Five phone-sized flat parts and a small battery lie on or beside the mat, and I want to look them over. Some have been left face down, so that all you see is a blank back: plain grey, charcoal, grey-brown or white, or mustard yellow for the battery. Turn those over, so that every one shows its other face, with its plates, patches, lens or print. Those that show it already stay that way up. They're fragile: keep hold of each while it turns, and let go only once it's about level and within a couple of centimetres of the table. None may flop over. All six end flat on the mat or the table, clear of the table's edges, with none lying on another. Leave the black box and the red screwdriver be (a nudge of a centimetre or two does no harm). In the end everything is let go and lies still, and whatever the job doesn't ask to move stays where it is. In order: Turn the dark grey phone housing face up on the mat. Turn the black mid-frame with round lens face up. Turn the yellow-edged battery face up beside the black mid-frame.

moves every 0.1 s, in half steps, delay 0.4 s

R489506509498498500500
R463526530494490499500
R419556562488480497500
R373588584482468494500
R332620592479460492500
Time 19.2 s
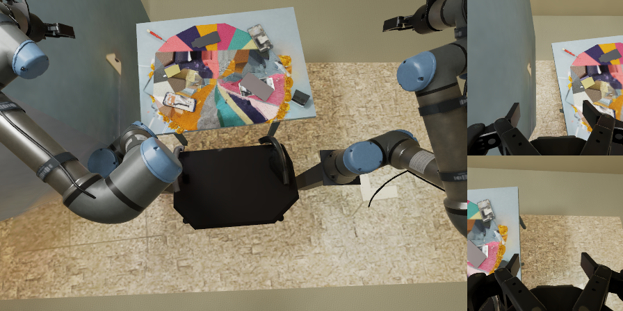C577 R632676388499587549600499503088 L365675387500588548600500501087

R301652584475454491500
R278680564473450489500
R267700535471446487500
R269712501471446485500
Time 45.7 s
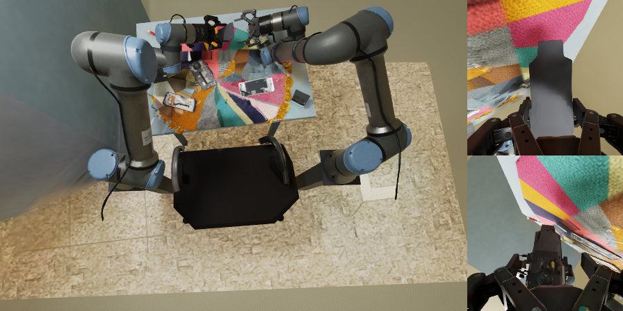C577 R502754451405530502516558420088 L497751447583543536489450586065

R490492499 L502482500511506487490
R496500500 L500494502
R498504500
R498504500
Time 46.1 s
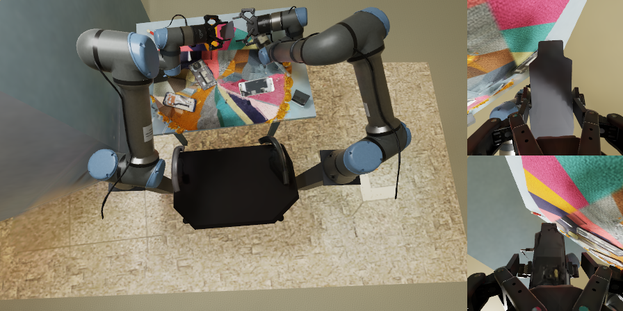C577 R500750451403525502513559420088 L499745446591527533488442581065

hold
hold
hold
R488504501500500500490
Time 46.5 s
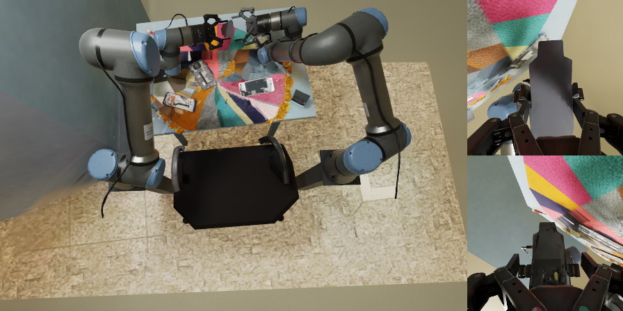C577 R499750451403524502513559420088 L499745446591524533487441580065

R478506502500500500490
R470508503500500500491
R470508503
R467508505
R480506502
R492502501
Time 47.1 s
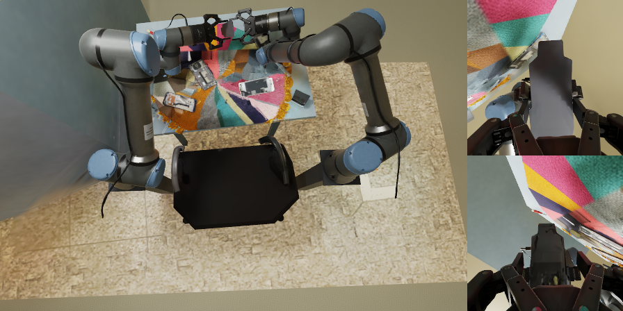C577 R496751451403524502513559420078 L499744447591524533487441580065

hold
R500500500500500498492
R500500500500500498492
R500498500500500500476
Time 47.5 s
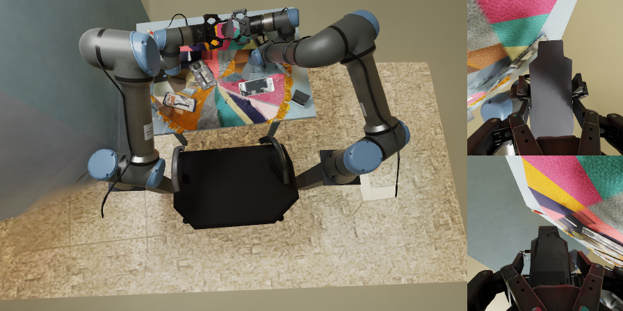C577 R492752452403524502513559420078 L499744447591524533487441580065

R500496500500500500484
R500498500500498500485 L498500500500500500523
R500502500500498500493 L498500500500500500523
R510500497505498492493 L488498495500502500523
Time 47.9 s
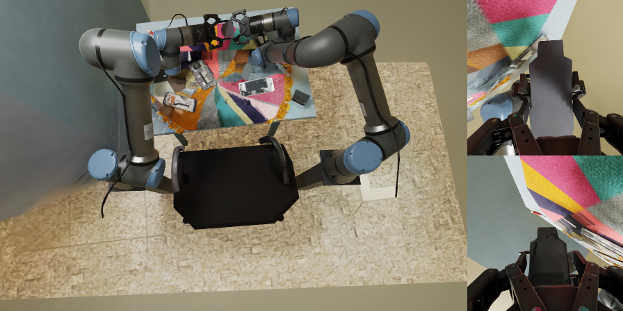C577 R492753452403525502513558420069 L499744447591524533487441580065

R522502498510498485493 L477498490500500500512
R526500497510498483490 L473496489
R522502496514496477490 L475494489493494507500
R521506492517496468490 L475496489486492515500
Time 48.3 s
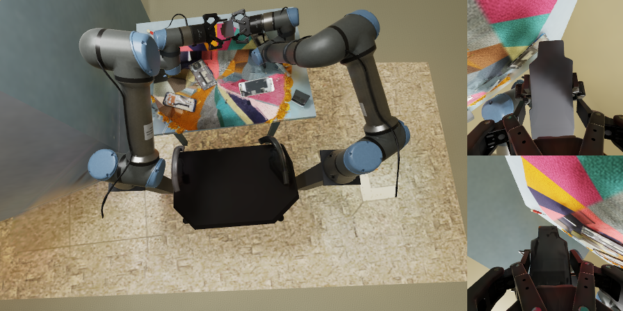C577 R492753451403526501514559420061 L498745446591524533487441580086

R521508488524494460490 L471496487484488520500
R517512488522494460490 L473498487484488520500
R515516487522494462490 L473500487484486520500
R513516487522494462490 L475500485482486520500
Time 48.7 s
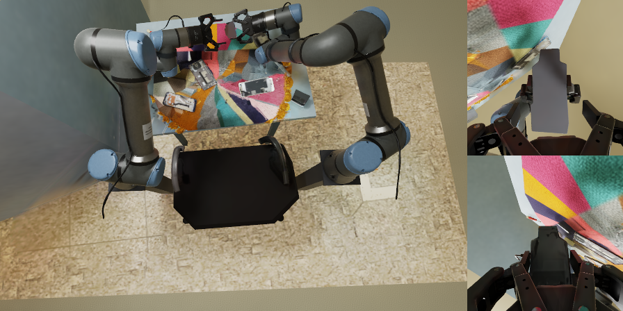C577 R497754451409540502526562426061 L494745444589530534487445582087

R514518485522494462490 L473500485482486520500
R511518487522494460490 L475500485482488520500
R511518487522494460490 L475500485484488520500
R509518487522494460490 L476502483484488520500
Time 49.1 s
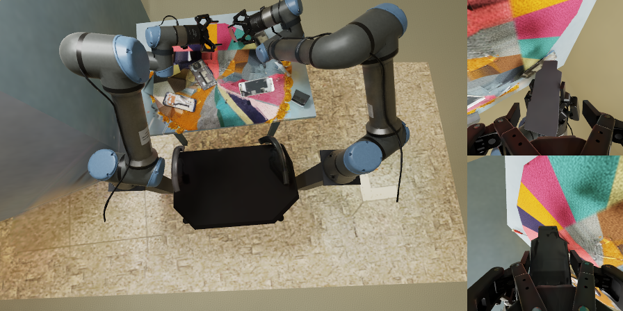C577 R500757448421561507544563436061 L489745442581545537487452587087

R509520487522492462490 L474500483484486520500
R507522489522492462490 L474502483482486520500
R507522489522494460490 L475502485482486520500
R507520489522494460490 L475502485482486520500
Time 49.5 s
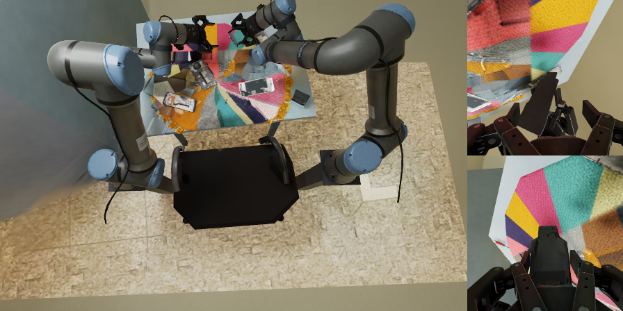C577 R502760446439578514562558447061 L484746439571560537485461591087

R507520489522494460490 L475500485484486518500
R507520489522494462490 L476500483484488518500
R505522488522494460490 L476500483482488520500
R507522491522494460490 L475500485482488520500
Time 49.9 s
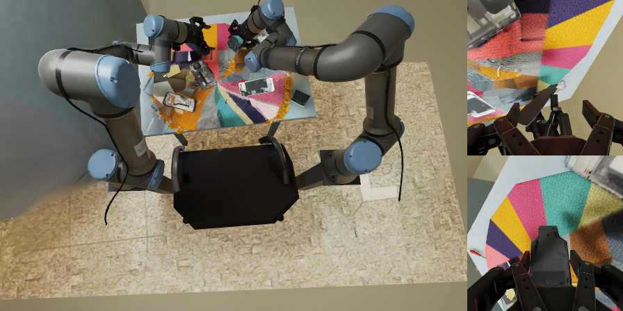C577 R503765444460588524577547457061 L479747436559573535482470594087

R505522492522494460490 L475500485482486520500
R505524494520494460490 L475502485484486520500
R505526492520494460490 L476500483484486520500
R505524494520492460490 L476500483484488520500
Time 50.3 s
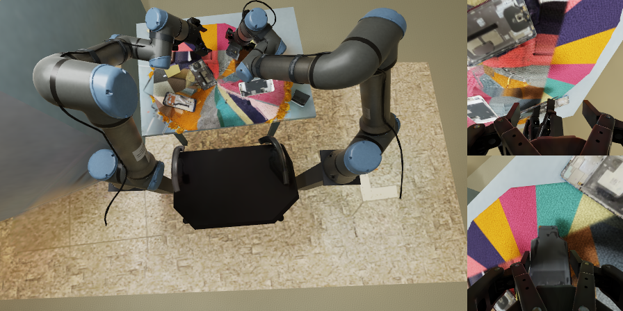C577 R505769442482591536589531466061 L475748433546583530478478595087

R503526494520494466490 L474500483482486520500
R502528496515494471490 L472502483480486522500
R502524496512496479490 L475502485482486520500
R502524496505498486490 L477500486484488518500
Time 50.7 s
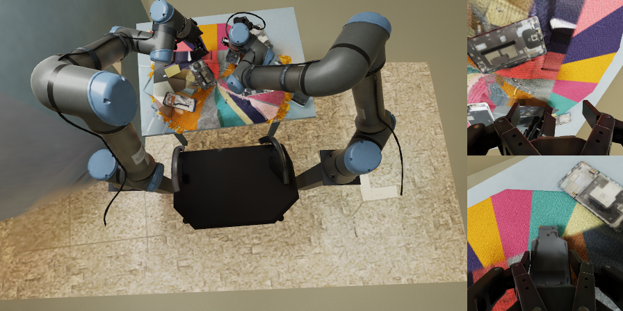C577 R506773441503587548595512472061 L470749430533592523472486595087

R500524496 L477504486484488518500
R500518498 L476504483482488520500
R498508500 L476506483482486520500
L476506483484486518500
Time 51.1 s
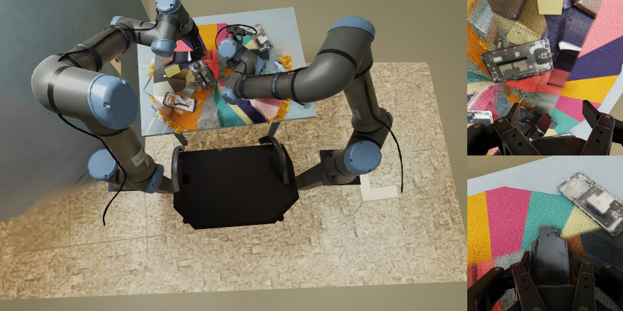C577 R506777441514582556597500475061 L465750427518597514465493593087

L478506484486488517500
L485502488491494511500
R500496500500500500517 L487502491495498506500
R500492500500500500517 L487502493
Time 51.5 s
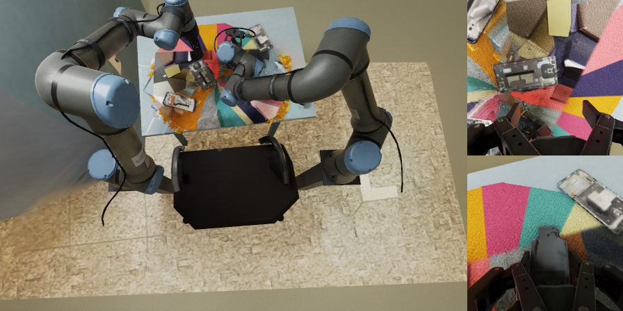C577 R506779441515582556597500475061 L460751424505600504457498591087

R500490500500500500517 L483504490
R500480500500500500516 L488492495
R500470500500500500510 L494482497
R500462500500500500510 L498474500
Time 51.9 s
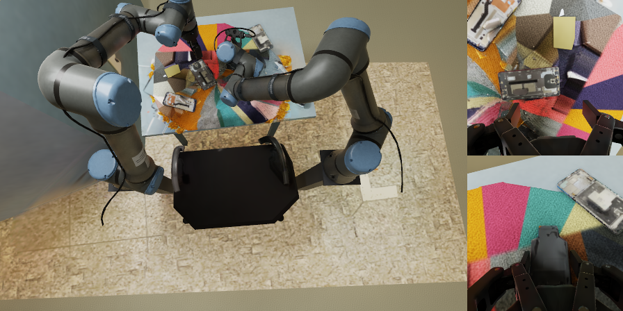C577 R506779441515582556597500475072 L458752422500600500455500589087

R498462500 L500474502
R498466500 L500476502
R498478500 L500484502
R500490500 L498490502
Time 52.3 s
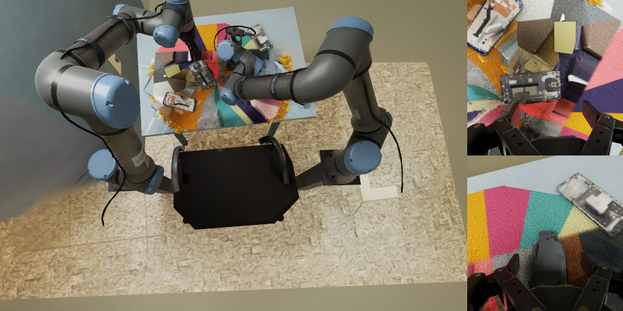C577 R506775441515582555597499475088 L457750421500600500455500589087

R500496500 L498496502
R500496500 L498496500
R500496500 L498496500
L498496500
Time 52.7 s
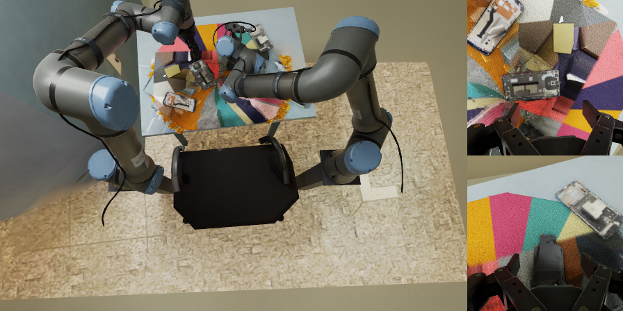C577 R506771441515582555597499475088 L457747421500600500455500589087

hold
hold
L465532507
L390600511
L325654502
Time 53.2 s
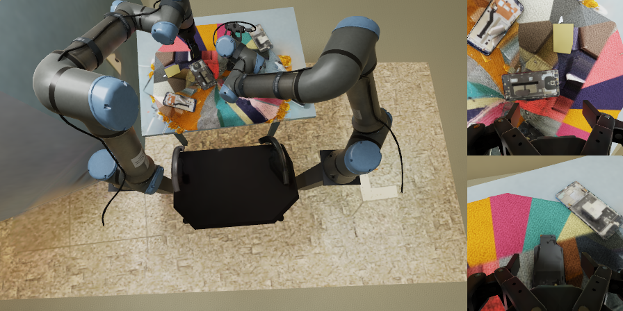C577 R506771441515582555597499475088 L456747421500600500455500589087

L338642490
L415574487
L478522496
hold
hold
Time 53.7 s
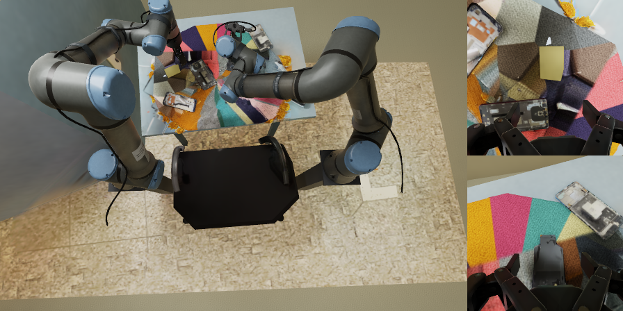C577 R506770441515582555597499475088 L432768421500600500455500589087

hold
R496494500495500508500 L500514496498500500486
R494488501490500515500 L501524494498500500486
R492484501486502521500 L501532494500500500487
R494488501488502515500 L500526496
